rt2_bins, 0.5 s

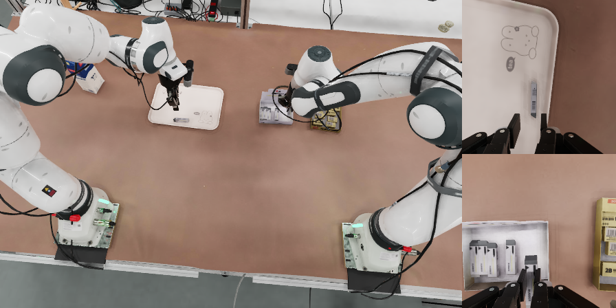R 465 -213 79, 10 1 -100, 0 -100 -1, 14. L 424 254 96, -25 -8 -96, -96 -9 26, 29. Camera -210 -8 1085, 41 2 -91, 9 -100 2

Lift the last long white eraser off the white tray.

0 128 128 128 128 128 128 255 123 133 122 136 124 121 172
